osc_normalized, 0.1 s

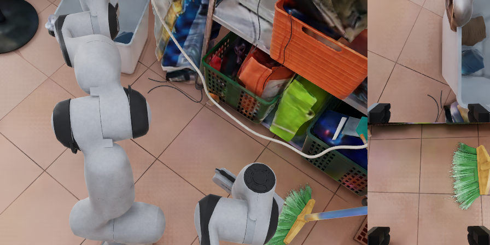R 268 23 331, 11 8 -99, 4 -100 -8, 78. L 440 710 322, 7 4 -100, 91 41 8, 78. Camera -110 -65 1457, 36 29 -88, 62 -78 0

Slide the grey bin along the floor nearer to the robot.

[0.001, 0.024, 0.004, 0.000, 0.000, 0.000, -1.00, 0.021, 0.025, -0.019, 0.000, 0.000, 0.000, -1.00]
